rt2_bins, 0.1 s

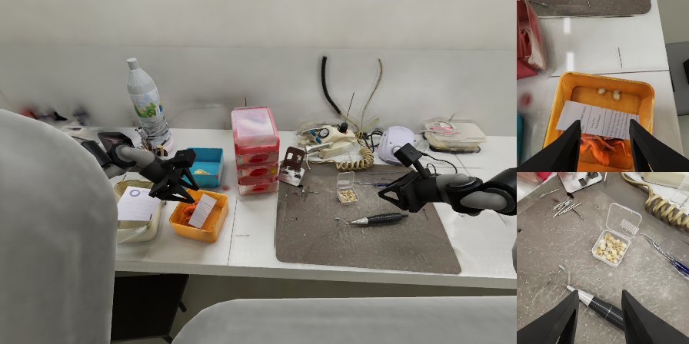R 483 -271 141, 56 43 -71, 61 -79 0, 35. L 486 231 135, -6 -66 -75, -100 10 -1, 40. Base. Camera 65 60 647, 70 0 -72, -1 -100 -1

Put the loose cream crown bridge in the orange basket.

0 128 128 128 128 128 128 154 127 128 127 128 128 128 139 128 128 128
